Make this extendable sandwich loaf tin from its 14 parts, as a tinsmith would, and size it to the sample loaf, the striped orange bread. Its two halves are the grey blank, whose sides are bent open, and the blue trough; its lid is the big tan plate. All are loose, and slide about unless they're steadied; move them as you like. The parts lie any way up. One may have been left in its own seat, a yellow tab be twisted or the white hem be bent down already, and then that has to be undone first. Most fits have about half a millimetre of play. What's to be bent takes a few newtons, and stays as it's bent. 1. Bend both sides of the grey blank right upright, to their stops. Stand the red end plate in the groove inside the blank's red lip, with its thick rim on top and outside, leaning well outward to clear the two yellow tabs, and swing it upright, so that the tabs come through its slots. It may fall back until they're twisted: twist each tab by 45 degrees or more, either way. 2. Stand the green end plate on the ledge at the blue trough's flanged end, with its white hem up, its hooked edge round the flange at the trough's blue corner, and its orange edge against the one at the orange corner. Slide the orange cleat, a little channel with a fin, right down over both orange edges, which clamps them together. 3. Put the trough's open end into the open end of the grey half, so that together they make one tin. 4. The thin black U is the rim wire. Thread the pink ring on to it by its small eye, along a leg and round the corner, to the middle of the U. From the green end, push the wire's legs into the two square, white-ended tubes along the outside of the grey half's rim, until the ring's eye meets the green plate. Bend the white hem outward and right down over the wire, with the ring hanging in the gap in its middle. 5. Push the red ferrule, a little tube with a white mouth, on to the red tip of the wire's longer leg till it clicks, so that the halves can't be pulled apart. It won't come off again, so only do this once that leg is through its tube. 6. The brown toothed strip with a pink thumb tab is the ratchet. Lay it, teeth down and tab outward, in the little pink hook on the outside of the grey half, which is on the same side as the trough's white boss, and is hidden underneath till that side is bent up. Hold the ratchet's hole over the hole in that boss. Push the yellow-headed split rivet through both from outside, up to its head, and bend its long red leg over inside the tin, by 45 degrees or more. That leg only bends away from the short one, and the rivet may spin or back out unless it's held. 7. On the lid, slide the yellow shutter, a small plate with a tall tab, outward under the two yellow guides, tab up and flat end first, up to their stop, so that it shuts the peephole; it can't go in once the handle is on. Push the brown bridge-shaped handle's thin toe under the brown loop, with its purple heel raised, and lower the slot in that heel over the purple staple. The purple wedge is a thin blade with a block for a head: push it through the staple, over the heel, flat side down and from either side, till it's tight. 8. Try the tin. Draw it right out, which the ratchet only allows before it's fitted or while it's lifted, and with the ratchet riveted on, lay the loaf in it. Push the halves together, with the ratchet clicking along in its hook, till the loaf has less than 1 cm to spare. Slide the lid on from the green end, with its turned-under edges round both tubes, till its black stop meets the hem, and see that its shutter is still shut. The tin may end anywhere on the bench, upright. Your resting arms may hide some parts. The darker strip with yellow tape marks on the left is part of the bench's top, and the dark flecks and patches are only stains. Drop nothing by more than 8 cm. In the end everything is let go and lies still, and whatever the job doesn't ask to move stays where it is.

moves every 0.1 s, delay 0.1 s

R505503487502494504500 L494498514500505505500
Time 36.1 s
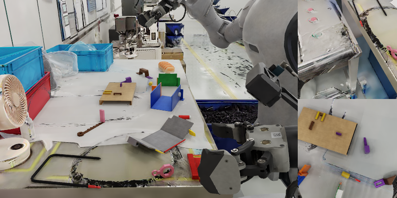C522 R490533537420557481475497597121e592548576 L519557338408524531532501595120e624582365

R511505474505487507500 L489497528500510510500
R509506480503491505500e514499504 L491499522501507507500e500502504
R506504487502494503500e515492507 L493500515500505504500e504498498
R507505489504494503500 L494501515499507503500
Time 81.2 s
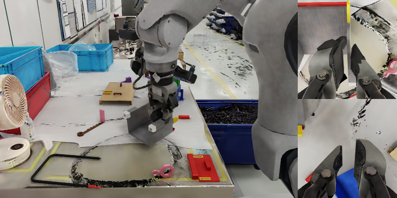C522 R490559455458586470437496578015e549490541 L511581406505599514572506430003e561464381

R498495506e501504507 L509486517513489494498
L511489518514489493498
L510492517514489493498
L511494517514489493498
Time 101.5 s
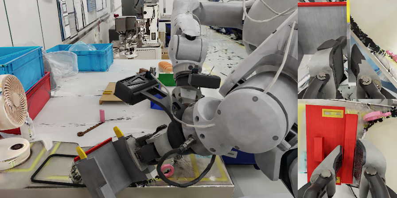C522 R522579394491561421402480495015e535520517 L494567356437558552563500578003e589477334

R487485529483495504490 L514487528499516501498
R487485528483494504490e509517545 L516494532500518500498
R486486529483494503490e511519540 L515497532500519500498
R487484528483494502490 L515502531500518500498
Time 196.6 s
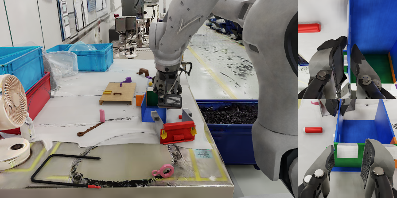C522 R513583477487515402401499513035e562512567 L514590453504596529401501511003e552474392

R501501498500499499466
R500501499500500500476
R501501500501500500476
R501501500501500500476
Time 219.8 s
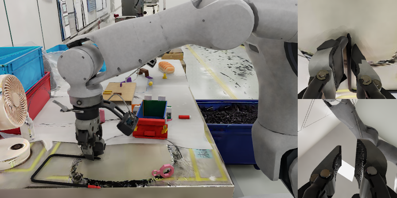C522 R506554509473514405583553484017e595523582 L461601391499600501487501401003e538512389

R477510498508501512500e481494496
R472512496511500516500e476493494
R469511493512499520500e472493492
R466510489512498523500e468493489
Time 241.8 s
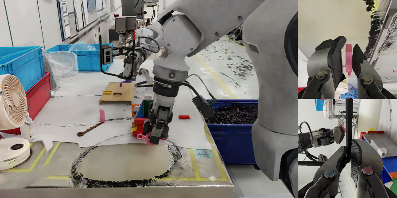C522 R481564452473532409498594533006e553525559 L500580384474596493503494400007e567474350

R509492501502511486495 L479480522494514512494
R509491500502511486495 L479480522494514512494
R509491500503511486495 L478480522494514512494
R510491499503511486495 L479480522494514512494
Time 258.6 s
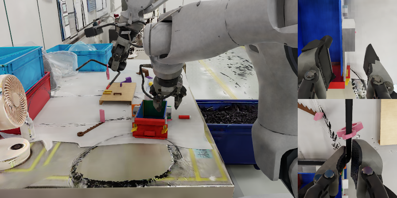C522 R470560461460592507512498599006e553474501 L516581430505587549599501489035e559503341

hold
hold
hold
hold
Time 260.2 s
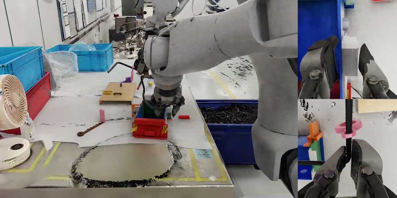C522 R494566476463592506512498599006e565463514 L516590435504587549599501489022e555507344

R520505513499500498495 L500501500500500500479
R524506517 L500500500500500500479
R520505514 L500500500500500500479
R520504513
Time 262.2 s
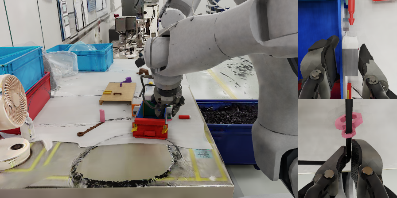C522 R516585485493600502512499599006e560468523 L516590435504587549599501489022e555507344

R500508500500500493495
R500506500500500496495
R500503500
hold
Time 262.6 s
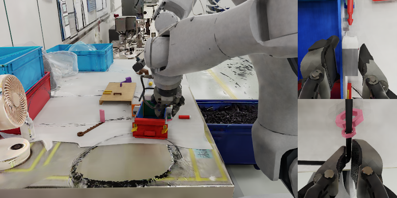C522 R516587485499600501512499599006e558470523 L516590435504587549599501489022e555507344

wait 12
R500500498
R499500496500500499495
R499500495
R499500494
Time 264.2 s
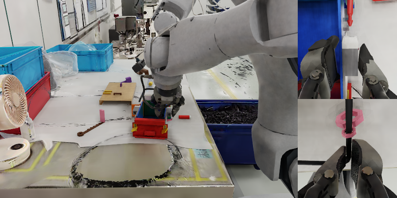C522 R516587484500600501512499599006e557470522 L516590435504587549599501489022e555507344

R500500493
R500500493
R500500494
R500499494
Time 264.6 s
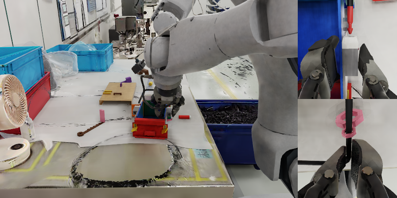C522 R516587482500600501512499599006e556470521 L516590435504587549599501489022e555507344

R499499494
R499500493
R500500494
R499499494
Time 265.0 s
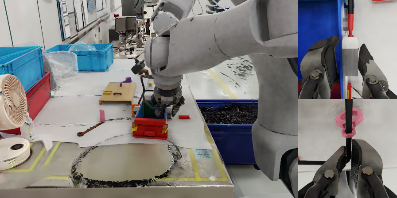C522 R516587480500600501512499599006e556471520 L516590435504587549599501489022e555507344

R499499494
R499500493
R499500494
R499499494
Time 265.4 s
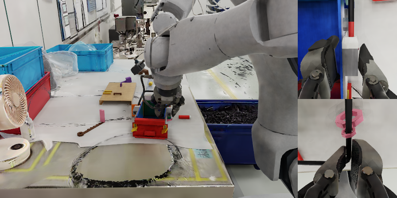C522 R515587479500600501512499599006e556471518 L516590435504587549599501489022e555507344

R499499493
R499499492
R500500494
R500500494
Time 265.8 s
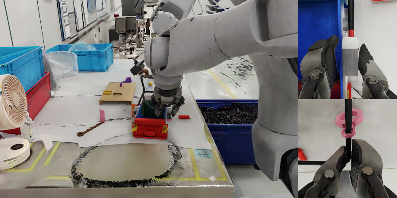C522 R515587477500600501512499599006e555471517 L516590435504587549599501489022e555507344

R500500494
R499499493
R499500494
R500500494
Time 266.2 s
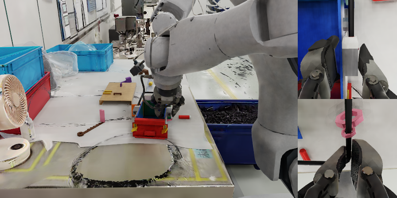C522 R515587475500600501512499599006e555472516 L516590435504587549599501489022e555507344

R500500494
R500499493
R500499494
R500500496
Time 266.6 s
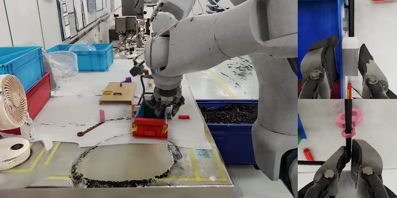C522 R515587473500600501512499599006e554472515 L516590435504587549599501489022e555507344

R500500498
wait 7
R500500499
R500500498500500499495
R499500496
R499500494
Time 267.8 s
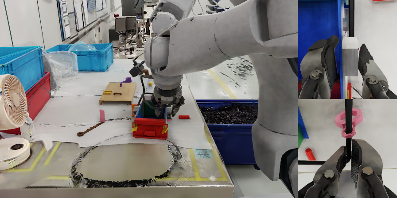C522 R514587472501600501512498599006e554472514 L516590435504587549599501489022e555507344

R499499494
R499500496
R499500496
R500500495e502499491
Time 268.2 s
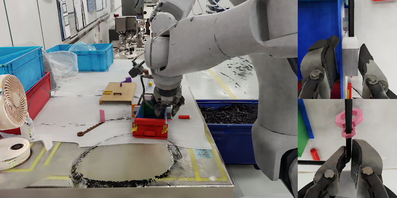C522 R514587470501600501512499599006e554473512 L516590435504587549599501489022e555507344

R499500495e502498490
R499500498
R499500497
R499500496
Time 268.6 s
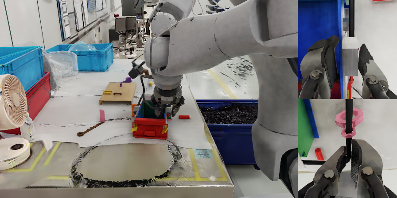C522 R514587467501600501512499599006e554473510 L516590435504587549599501489022e555507344

R499499495
R499500497
R499500496
R499500495
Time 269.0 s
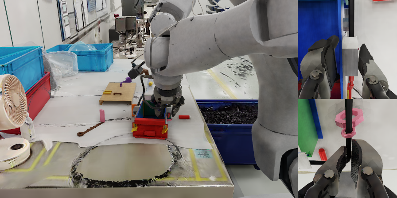C522 R514587466501600501512499599006e553473508 L516590435504587549599501489022e555507344

R499500494
R499500497e502499492
Re503498493
hold
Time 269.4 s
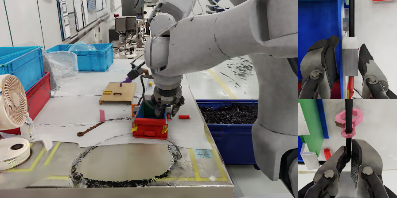C522 R514587464501600501512499599006e553473507 L516590435504587549599501489022e555507344

hold
hold
hold
hold
hold
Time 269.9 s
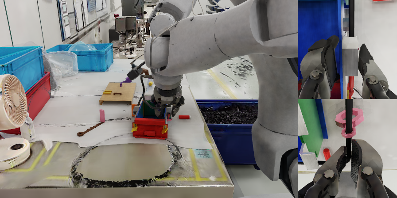C522 R514587464501600501512499599006e554473506 L516590435504587549599501489022e555507344

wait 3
R500500500500500500514
R500500500500500500514
R500500499500500500511
hold
hold
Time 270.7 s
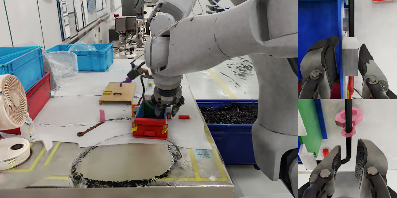C522 R513587464501600501512499599018e554472506 L516590435504587549599501489022e555507344

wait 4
R500492501498500500500
R500484502496500500500
R499487506490500502506
R498495508485500503506
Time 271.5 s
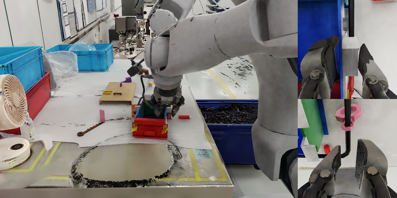C522 R513583464499600494511506599020e555471512 L516590435504587549599501489022e555507344

R500501513483500502508
R499503514482501501505
R499503514482501501508
R499503514482501502506
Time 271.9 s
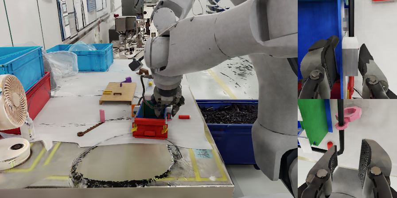C522 R512584469495595470509531595029e557472528 L516590435504587549599501489022e555507344

R501505512483501501507e502518545
R501507510485501500505e501520539
R501505505491501500500
R501506502497501499500
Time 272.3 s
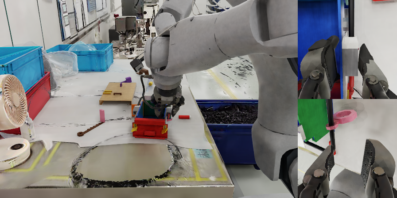C522 R512586473493588452509548587036e558477540 L516590435504587549599501489022e555507344

R501506499
R500506498
R500506498
R500506497
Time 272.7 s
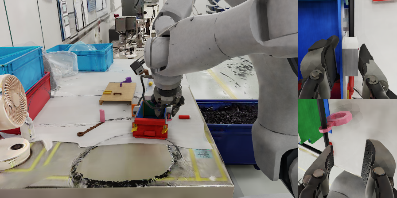C522 R512588472493587452509549587036e557479541 L516590435504587549599501489022e555507344

R500505497499500501500
R500503498
R502501499
hold
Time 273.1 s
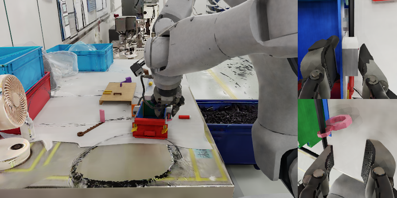C522 R512589472492587451509549587036e556480541 L516590435504587549599501489022e555507344

hold
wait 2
R500500497
R500500495
R500500494
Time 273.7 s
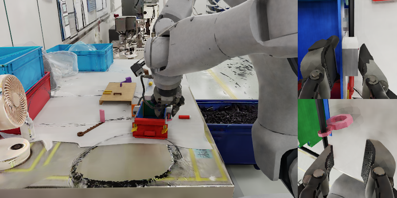C522 R512589471492587451509550586036e556480541 L516590435504587549599501489022e555507344

R500500496
R500499495
R500499494
R499500493
